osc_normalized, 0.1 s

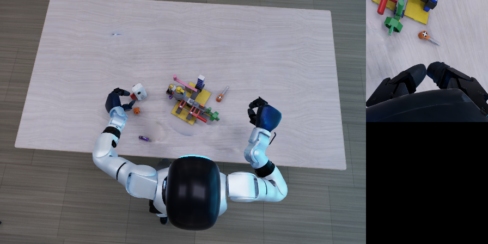R 281 -229 190, 49 31 -81, 87 -25 43, 0, tips -14 87 123, -12 93 121, -51 51 54. L 355 274 60, 45 -56 -70, 77 64 -2, 30, tips 3 63 127, 4 100 132, 43 43 56. Camera 31 27 996, 23 1 -97, 3 -100 0

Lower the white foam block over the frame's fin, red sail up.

[0.000, 0.000, 0.000, 0.000, 0.000, 0.000, 1.00, 0.000, 0.000, 0.000, 0.000, 0.000, 0.000, 0.000, 0.000, 0.000, 0.004, -0.006, -0.004, 0.000, 0.000, 0.000, 0.22, 0.000, 0.000, 0.000, 0.000, 0.000, 0.000, 0.000, 0.000, 0.000]
